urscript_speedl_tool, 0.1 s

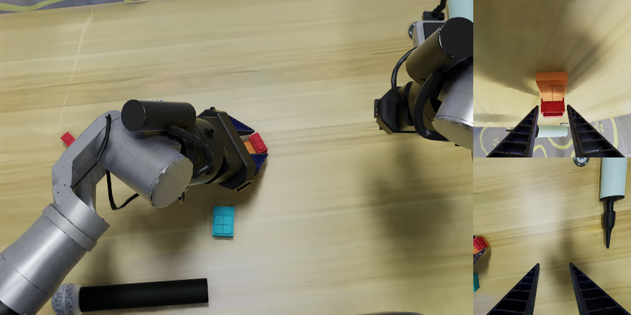R 232 741 251, 0 97 24, 100 0 -2, 44. L 29 865 261, 49 83 28, -48 -1 88, 42. Camera 892, 0 96 27, 100 0 0

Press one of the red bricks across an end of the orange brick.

speedl(in_tool([0.000, 0.000, 0.000, 0.00, 0.00, 0.00]), a=5) # right
rq_move(144) # right
speedl(in_tool([0.000, 0.000, 0.000, 0.00, 0.00, 0.00]), a=5) # left
rq_move(145) # left
